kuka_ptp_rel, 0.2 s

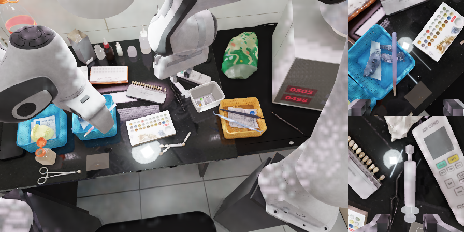R joints -14 23 -2 -133 17 141 32, 401 -155 71, -28 3 -96, 44 -88 -16, 34. L joints 7 -13 7 -166 3 153 39, 229 135 164, -1 0 -100, -70 -72 1, 77. Camera -110 -60 728, 48 -6 -88, -14 -99 -1

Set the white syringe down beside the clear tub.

R: PTP_REL {A1 -0.20, A2 1.20, A3 0.22, A4 1.50, A5 0.21, A6 -0.91, A7 -0.37}
R: GRIP(33.6)
L: GRIP(78.0)
